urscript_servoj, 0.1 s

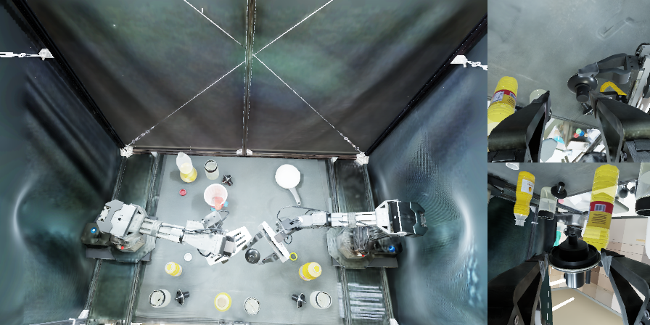R joints -5 -9 42 86 31 61, -83 -43 196, -46 73 -50, -76 -62 -19, 55. L joints -13 14 -26 9 94 -136, -76 21 281, 13 -18 -98, 53 -82 22, 41. Camera -221 8 1250, 44 -1 -90, 3 -100 2
servoj([-0.0890, -0.1634, 0.7297, 1.5052, 0.5388, 1.0707]) # right
rq_move(47) # right
servoj([-0.2280, 0.2433, -0.4561, 0.1639, 1.6406, -2.3742]) # left
rq_move(100) # left

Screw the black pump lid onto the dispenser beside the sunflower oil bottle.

servoj([-0.1254, -0.1497, 0.7451, 1.5931, 0.5881, 1.0705]) # right
rq_move(127) # right
servoj([-0.2283, 0.3677, -0.6583, 0.1542, 1.7132, -2.3550]) # left
